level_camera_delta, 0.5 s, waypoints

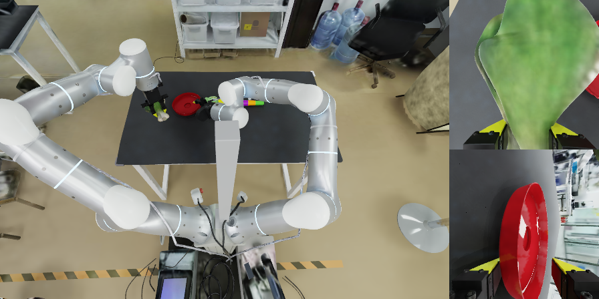R -148 980 841, -65 47 60, -35 -88 32, 54. L -325 888 711, 6 99 -9, 85 0 53, 37. Camera 1023, 1 87 49, 100 -1 0

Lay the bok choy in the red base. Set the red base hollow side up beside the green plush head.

R530498472500500500501 L500500500500500500463
